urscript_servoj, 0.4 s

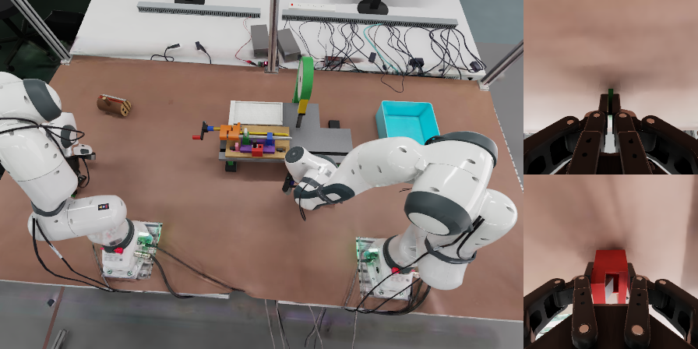R joints 82 14 -24 -144 -2 133 -14, 217 -242 37, -11 -40 -91, 96 -27 0, 39. L joints 16 27 23 -137 25 125 25, 182 831 20, -70 7 -71, -10 -99 1, 6. Camera -163 -22 1113, 41 2 -91, 7 -100 1
servoj([1.4288, 0.2469, -0.4240, -2.5049, -0.0390, 2.3299, -0.2470]) # right
rq_move(141) # right
servoj([0.2859, 0.4674, 0.4057, -2.3922, 0.4302, 2.1892, 0.4428]) # left
rq_move(239) # left

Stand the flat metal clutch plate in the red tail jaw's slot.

servoj([1.4293, 0.2464, -0.4238, -2.5060, -0.0402, 2.3297, -0.2443]) # right
rq_move(89) # right
rq_move(254) # left
